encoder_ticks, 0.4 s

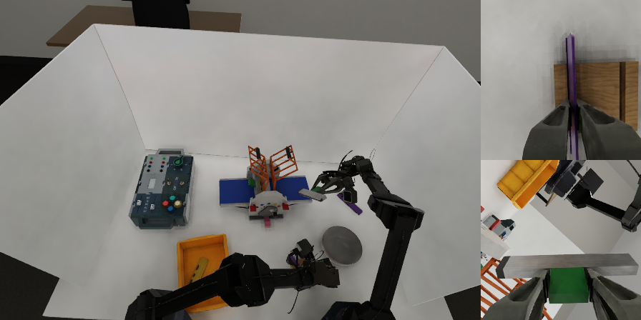R joints -10 44 -16 60 123 98, 398 -206 241, -55 83 -12, -61 -30 73, 32. L joints -76 47 -16 21 65 -116, 179 -179 28, 29 16 -94, 49 -87 0, 1. Camera -73 63 980, 62 1 -78, 5 -100 3
1934,2546,1861,2726,3445,3160,32,1178,2587,1864,2285,2788,731,1

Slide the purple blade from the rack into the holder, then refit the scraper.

1907,2551,1971,2790,3405,3221,0,1182,2567,1868,2281,2801,740,0
